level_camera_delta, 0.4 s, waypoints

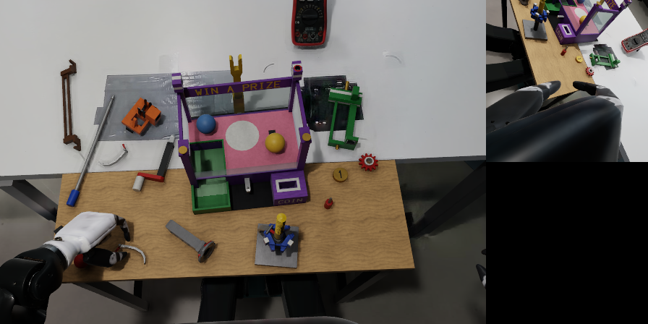R 325 660 131, -63 58 52, 32 -42 85, 16, tips -6 91 167, -6 134 176, -16 97 119, -34 98 119, -51 98 109. L -249 858 198, 38 92 -13, 11 10 99, 21, tips -13 96 169, -15 143 176, 1 103 122, 22 107 121, 38 110 118. Camera 872, -3 92 40, 100 3 0

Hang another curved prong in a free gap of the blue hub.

R499501500500500500505t500501500i500499500r500500500 L502510500500501500498t500501500i500499500m500500500
